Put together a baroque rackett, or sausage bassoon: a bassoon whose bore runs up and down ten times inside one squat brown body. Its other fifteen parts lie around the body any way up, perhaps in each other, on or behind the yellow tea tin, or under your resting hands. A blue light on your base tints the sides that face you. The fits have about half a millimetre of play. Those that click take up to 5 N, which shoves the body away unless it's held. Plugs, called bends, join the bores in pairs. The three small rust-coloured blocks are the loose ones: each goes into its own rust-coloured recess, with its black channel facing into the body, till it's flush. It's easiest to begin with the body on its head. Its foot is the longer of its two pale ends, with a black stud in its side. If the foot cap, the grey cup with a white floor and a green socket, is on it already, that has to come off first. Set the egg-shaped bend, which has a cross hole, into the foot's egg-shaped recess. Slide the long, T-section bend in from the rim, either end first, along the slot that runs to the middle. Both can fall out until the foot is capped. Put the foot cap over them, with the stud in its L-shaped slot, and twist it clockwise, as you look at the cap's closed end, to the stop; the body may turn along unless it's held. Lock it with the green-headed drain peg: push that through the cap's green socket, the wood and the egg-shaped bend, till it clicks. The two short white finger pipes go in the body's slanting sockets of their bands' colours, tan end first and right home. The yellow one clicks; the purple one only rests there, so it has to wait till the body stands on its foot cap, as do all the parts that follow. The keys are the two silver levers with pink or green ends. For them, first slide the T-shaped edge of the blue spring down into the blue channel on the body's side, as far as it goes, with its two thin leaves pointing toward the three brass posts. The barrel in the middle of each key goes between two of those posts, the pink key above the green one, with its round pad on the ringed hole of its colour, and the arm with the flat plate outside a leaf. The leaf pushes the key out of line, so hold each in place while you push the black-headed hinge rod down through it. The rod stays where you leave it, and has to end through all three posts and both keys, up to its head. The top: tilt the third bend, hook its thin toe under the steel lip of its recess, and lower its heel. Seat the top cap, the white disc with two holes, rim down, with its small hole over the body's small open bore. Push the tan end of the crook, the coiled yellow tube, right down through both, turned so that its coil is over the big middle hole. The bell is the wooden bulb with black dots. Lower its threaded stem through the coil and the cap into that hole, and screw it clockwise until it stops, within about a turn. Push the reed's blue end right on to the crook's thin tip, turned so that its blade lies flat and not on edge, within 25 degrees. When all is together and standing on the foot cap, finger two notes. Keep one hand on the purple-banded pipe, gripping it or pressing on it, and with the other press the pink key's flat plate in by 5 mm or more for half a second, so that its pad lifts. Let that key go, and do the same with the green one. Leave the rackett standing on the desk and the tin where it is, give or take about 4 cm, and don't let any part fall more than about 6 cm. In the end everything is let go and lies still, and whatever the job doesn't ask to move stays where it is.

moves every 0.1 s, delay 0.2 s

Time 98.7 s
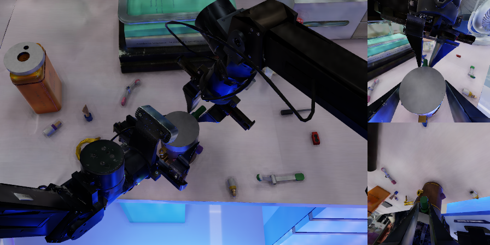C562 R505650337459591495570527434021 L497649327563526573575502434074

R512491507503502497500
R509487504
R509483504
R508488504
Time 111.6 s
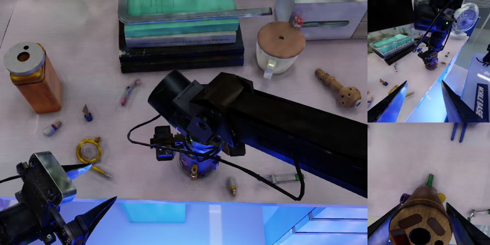C562 R505658325497597522600502506087 L467632297571533562565503424061

R499485496
R499485496
R500486495
R500485495
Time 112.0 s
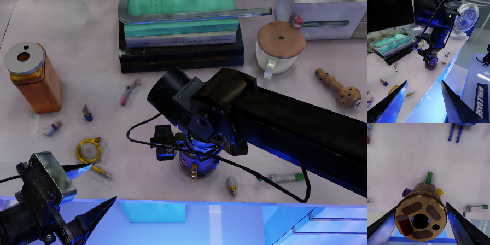C562 R506655324497598521600501506087 L467632297571533562565503424061

R500485496
R500485496
R500486495
R500485495
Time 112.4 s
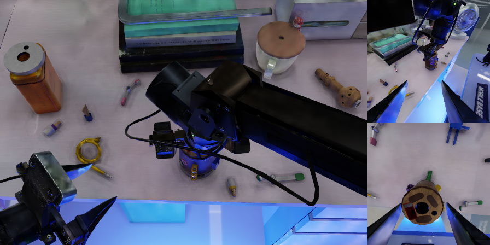C562 R506650322497598521600501506087 L467632297571533562565503424061

R500485496
R500490497
R500495498
R500498499
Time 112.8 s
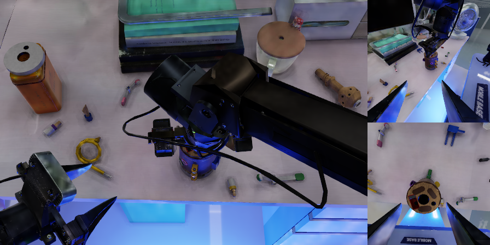C562 R506645321497598521600502506087 L467632297571533562565503424061

R500498500
R499498500
hold
hold
hold
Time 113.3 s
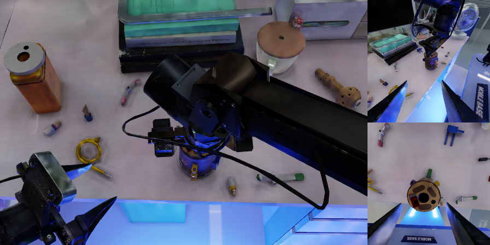C562 R506645321497598521600502506087 L467632297571533562565503424061

hold
R502495496500488497500
R504491491500475493500
R503493491501462491493
R501497494501454489493
R501501495501451488492
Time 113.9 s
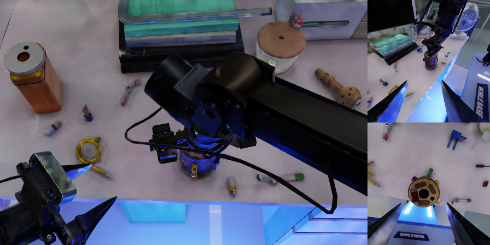C562 R506642319498598521597497524086 L467632297571533562565503424061

R500502495500450489495
R500501494500450489493
R500501495501450490495
R500501494502450490493
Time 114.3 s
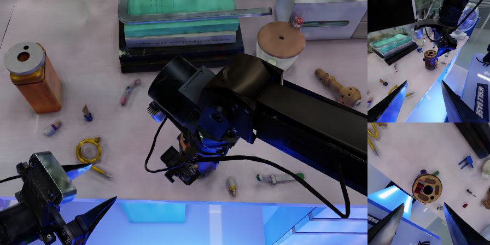C562 R506642316499598522566485574076 L467632297571533562565503424061

R499501494502450490494
R499500494502450490492
R499501493502450490495
R499501493502450491493
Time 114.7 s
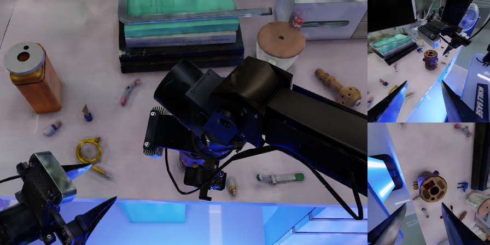C562 R506642312498597523510477597067 L467632297571533562565503424061

R499501492502449491495
R499502493503449491492
R500503493503449491495
R500503494503450491493
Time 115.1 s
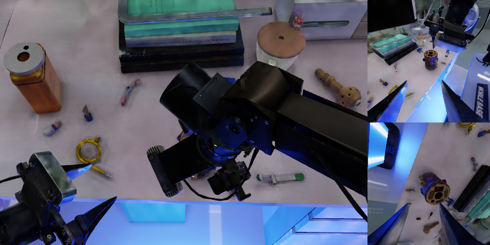C562 R508641308496597525450476584059 L467632297571533562565503424061

R500503494503450491495
R501504495504450491492
R501505495504450491494
R501506495505449492493
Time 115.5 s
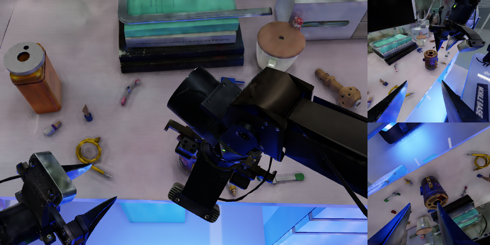C562 R511642306492596526409482538050 L467632297571533562565503424061

R501506495505449492495
R510519495504465493492
R518532494503482494494
R525548497503494495492
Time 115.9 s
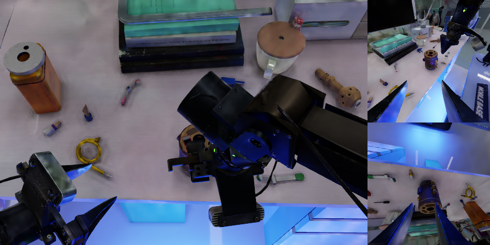C562 R515644305487596526402492480041 L467632297571533562565503424061

R528555502504499496494
R517536505504500498500
R503512505
R496500503
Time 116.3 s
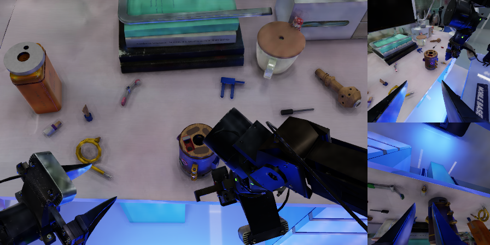C562 R526661303493596527404500472033 L467632297571533562565503424061

R499502500
R500503499
R500502499
R500502499
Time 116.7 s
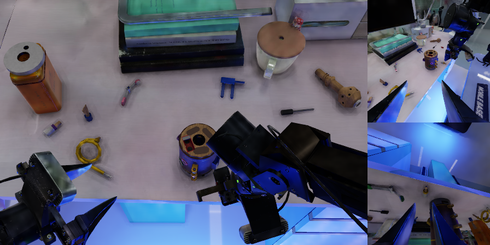C562 R525662304491595530404500472032 L467632297571533562565503424061

hold
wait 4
R498509502
R497518504
R497521505
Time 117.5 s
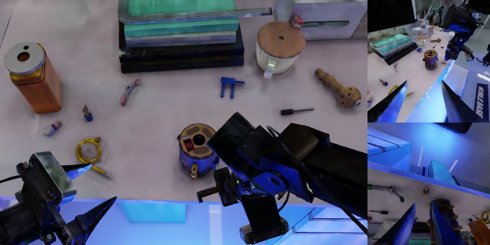C562 R525663304492595530404500471032 L467632297571533562565503424061

R496517506500499501500
R496512505
R497509503
R498505502
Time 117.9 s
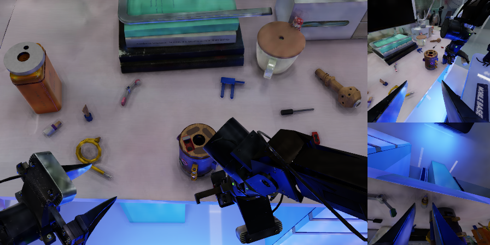C562 R525670305492595529404501471032 L467632297571533562565503424061

R499503501
hold
hold
R500501500500500500494
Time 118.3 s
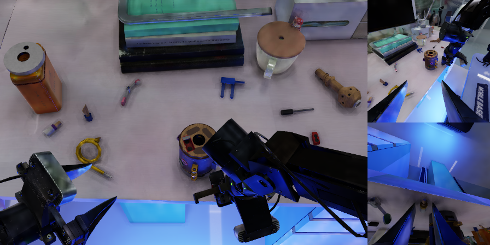C562 R524672306491595529404500470032 L467632297571533562565503424061

R500501500500500500494
R501501500500500499487
R501501500500500499487
R502501500500500499488
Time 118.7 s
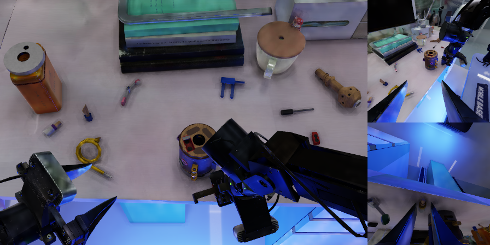C562 R524672306490595529405499470025 L467632297571533562565503424061

R502501500500500499490
R502501500500500499492
R503501500500500499493
R503501500500501499495
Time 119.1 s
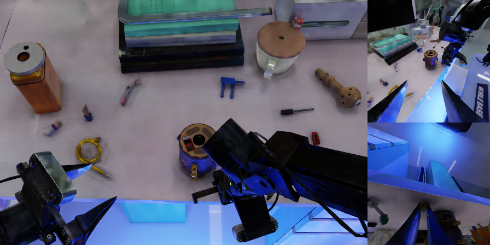C562 R523672306490595529405499470012 L467632297571533562565503424061

R502501500500501499495
R502501500500501499504
R502500500
R502500500
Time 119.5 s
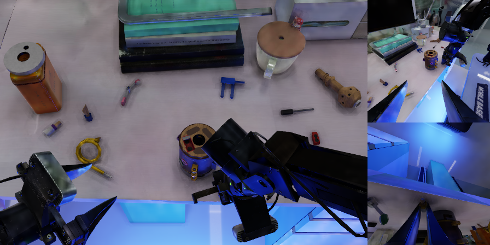C562 R523672306490595529405499470012 L467632297571533562565503424061

R502501500
hold
hold
R502490500 L508503509482500499500
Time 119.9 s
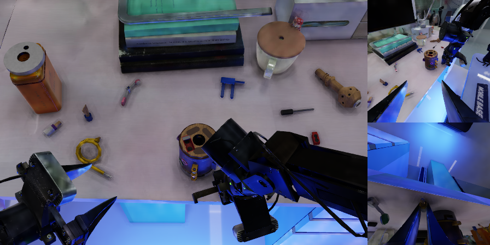C562 R524672306490595529405499470012 L467632297571533562565503424061

R502479500 L516507517464501497500
R498478505498510507500 L520508520454499496507
R491480512498521516500 L521508517452497495507
R491487513496532523500 L520509516451495497508
R489489512495539527500 L520508515451493497500
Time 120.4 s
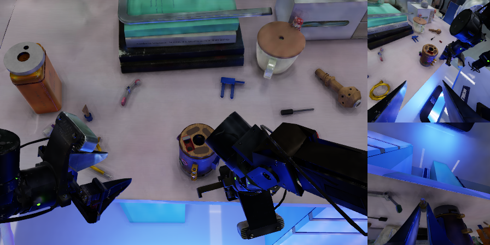C562 R527668307494596528402500479012 L473635304571556543566469432065

R488489515494542529500 L519508513450491499505
R488489517493542530500 L518508511450490500500
R488489518492542530500 L517507511450488502506
R487489518492541531500 L517505510450487503500
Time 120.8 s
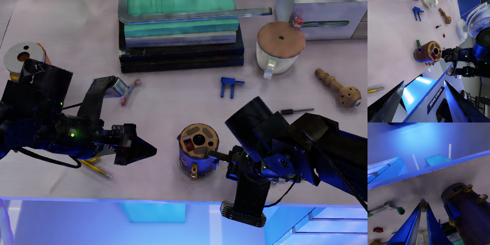C562 R526667311485595528407477530012 L481638312569572510571436470073

R487489518491541531500 L517504510450486504506
R486488519490540532500 L517503509450485505500
R484493531493529526500 L515502507450484507505
R482497543497517519500 L514500506450484508500
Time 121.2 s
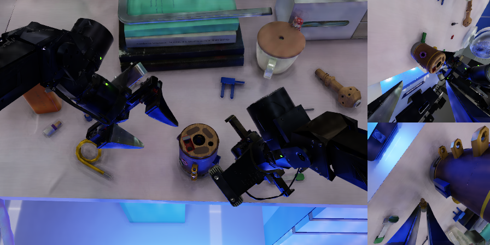C562 R524667317473592529447461575012 L489640319566572478575437522080

R480494532500507513500 L513499503450484510505
R481488517503502508500 L512497501450484511500
R486488506503500505500 L514499496462488511500
R488489505503499505500 L517502492474494511500
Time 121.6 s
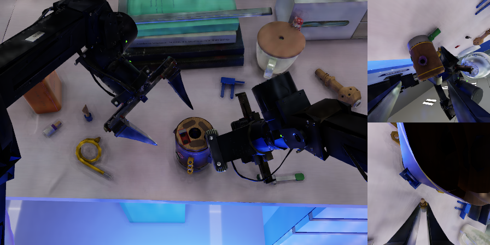C562 R521668328465589530473460588012 L495642325566559453571471564086

R489490505503498505500 L513499492486498506500
R490490505503498505500 L505495493492499503500
R490490505503498505500 L499493496495498501500
R490490505503498505500 L498494497496499500500
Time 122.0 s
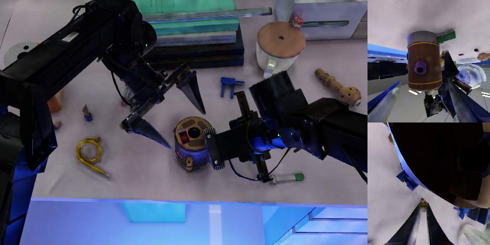C562 R520667328465589530474460588012 L501645325563553443569497573086

R490491504503498504500 L499494496496499500500
R493493502502499503500 L500494496497499500500
R496496500 L500495497
R498497500 L500496498
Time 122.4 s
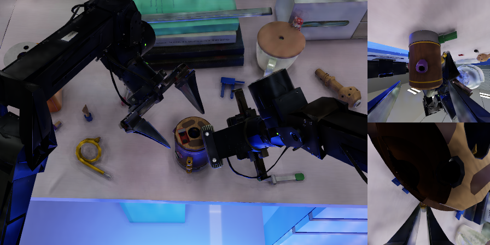C562 R518666329463587532474457587012 L500644325563552443568499574086

R499498500 L500496498
L500497499
hold
hold
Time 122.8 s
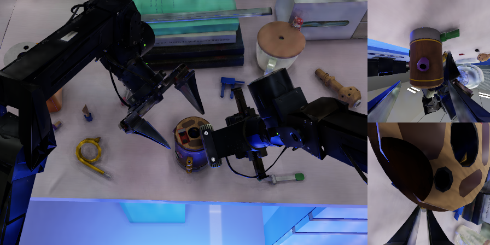C562 R518665329462587532474456586012 L500643324564551442567500574086

hold
L504504499500501500500
L506508499
L508511499
L507512501499501500500
L504510501
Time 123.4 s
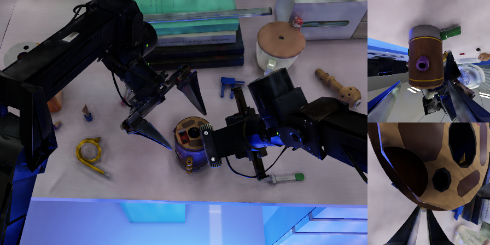C562 R518665329461586532474456586012 L501643324563551442568500573086

L503508499
L504506497
L506507496
L505505498
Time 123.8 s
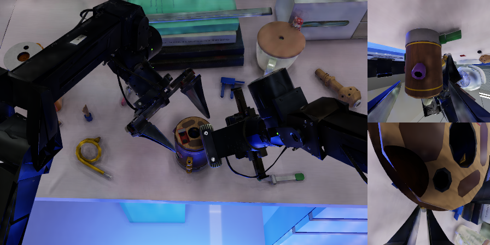C562 R518665329461586532474456586012 L503646324563550441568501573086

L503503500
L502502500
L502501500501500499460
L501501500501500499460
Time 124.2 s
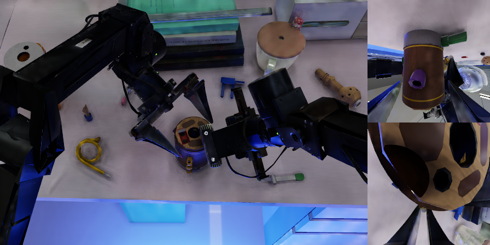C562 R518665329461586532474456586012 L504648322562550440568501573086

L501500501501500499460
L501500501501500500460
L501500501501500500460
L501501500501500500460
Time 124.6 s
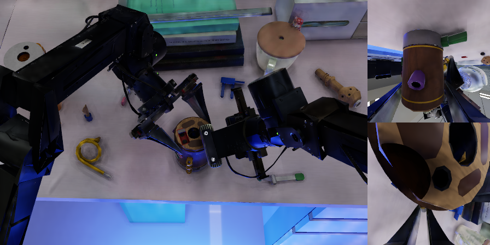C562 R518665329461586532474456586012 L504648322563550441568501573072

L500501500
L500500501
L500501501
L500500500
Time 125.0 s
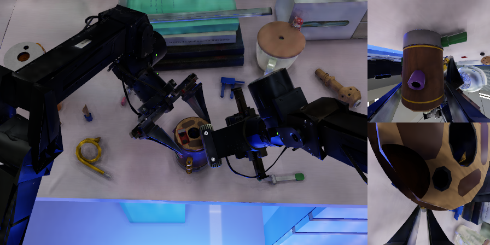C562 R518665329461586532474456586012 L505648322563550441568501573072

R498499503 L500500501
R496499505 L500500501
R495499506 L500500500
R496500505
R496501505
R496501506
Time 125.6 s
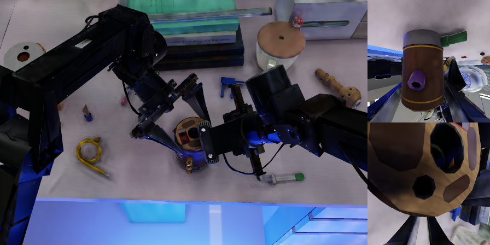C562 R516664331461586533475455586012 L505648322563551441568501573072

R498502504
R500502501
R501502500
R501502500
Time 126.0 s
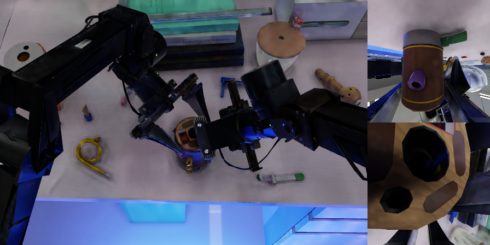C562 R514664333461586533475455586012 L505648322563551441568501573072

R501502500
R501502500
hold
hold
hold
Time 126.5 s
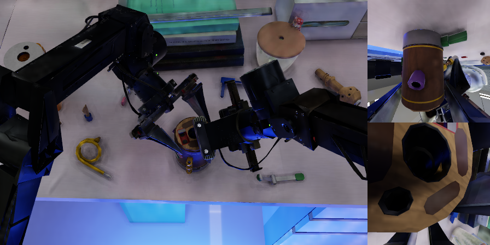C562 R515664332461586532474456586012 L505648322563551441568501573072

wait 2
R499499499
R499499499
R498498499501499500500
R498498499
R498498499
R498497499
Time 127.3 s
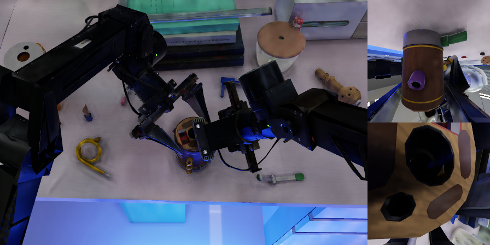C562 R514664332462587532474456586012 L505648322563551441568501573072

R498497499
R498497499
R498497499
R498497499
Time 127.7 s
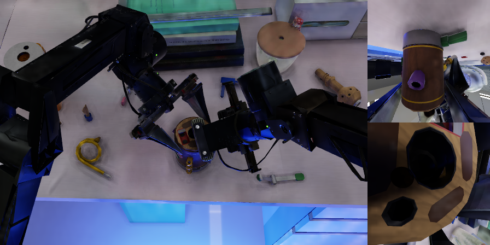C562 R514664332462587533474456586012 L505648322563551441568501573072

R498497499
R498498499
hold
hold
R497498498
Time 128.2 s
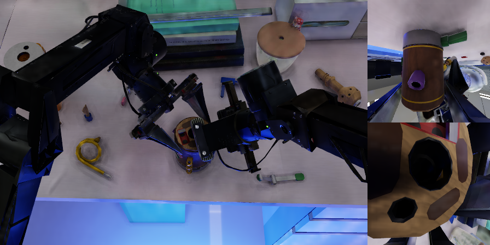C562 R514664332462586533474456586012 L505648322563551441568501573072

R495497496
R493496496
R494497496
R492495495
R490494493499498502500
R490495494499497503500
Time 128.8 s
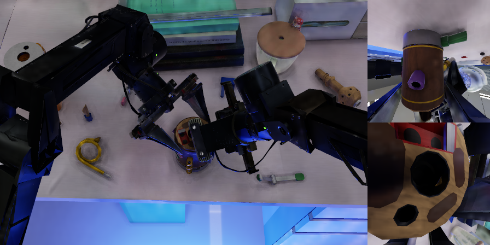C562 R513663331464587534474456586012 L505648322563551441568501573072

R492496495499497503500
R492496496499497503500
R492496496499497503500
R492496496499497503500
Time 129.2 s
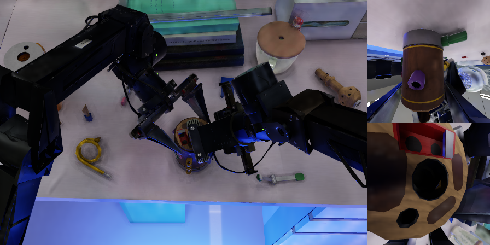C562 R513663331464587534474456586012 L504648322562551441569501573072

R492496496500497503500
R492496497500497503500
R493497497500498503500
R494497498500498503500
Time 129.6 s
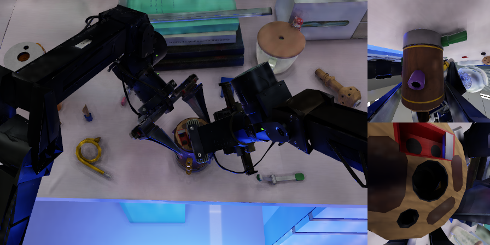C562 R513662330464587533474456586012 L504648322562551441569501573072

R494497498500498503500
R494498498499498503500
R495498498
R495498498 L501501502
R496498498 L501501502
R496498499 L502501502
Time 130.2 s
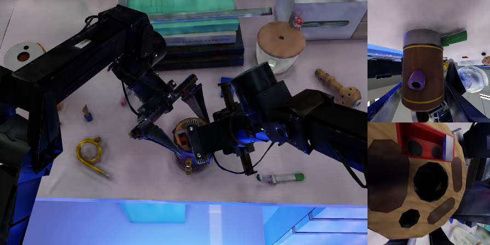C562 R512662330463587533474456586013 L504648322562551440569502573072

R496498499 L502501502
R497498499 L502501502
R497499499 L502501502
R497499499 L502501502
R497498499 L502501502
R497498499 L502501502
R497499499 L502501502
R497499499 L502501502
R497499499 L502501502
R497498499 L502501502
R497498499 L502501502
R498499499 L502501502
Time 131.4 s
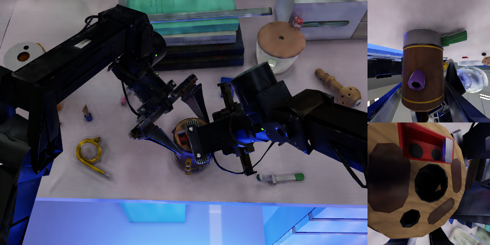C562 R512662330462587532474457586013 L504648322562551440568502573072

R498499500 L502501502
R499499500 L502501502
R500500500500500500500 L502501502
R499499500500500500514 L502501502
R499500500500500500509 L502501502
R501500501 L502500501
R508504503501503497500
R508504503500503496500 L502500499
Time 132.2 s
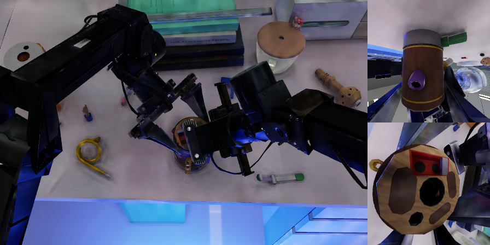C562 R509661329458586531473456586022 L504648322562551441568502573072

R507504503500503496500
R509499501500502497500
R511495499501502497500
R513491498501502497500
R513491498500502497500
